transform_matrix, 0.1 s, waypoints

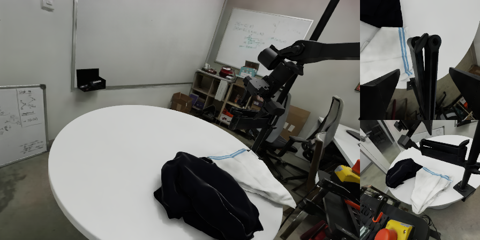R 497 -229 256, 31 -15 -94, 82 -47 34, 86. Camera 392 473 403, 44 -81 -38, -78 -56 28
matrix: 0.489 0.816 0.307 0.497 0.872 -0.468 -0.145 -0.229 0.025 0.339 -0.940 0.256; gripper: 0.086

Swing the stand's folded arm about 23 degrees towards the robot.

matrix: 0.489 0.815 0.311 0.499 0.872 -0.467 -0.147 -0.231 0.026 0.343 -0.939 0.238
